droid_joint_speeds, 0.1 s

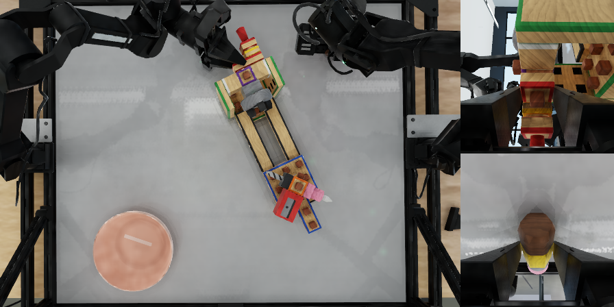R joints -40 102 47 -16 24 50, 274 -247 18, 51 -5 -86, 8 100 -1, 34. L joints 41 140 73 62 74 -87, 184 -25 112, -56 -83 -1, 0 1 -100, 31. Camera -5 -6 716, 1 1 -100, -1 -100 -1

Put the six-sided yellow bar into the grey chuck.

[0.16, -0.36, 0.03, -0.44, 0.05, 0.16, 1.00, 0.00, 0.00, 0.00, 0.00, 0.00, 0.00, 1.00]
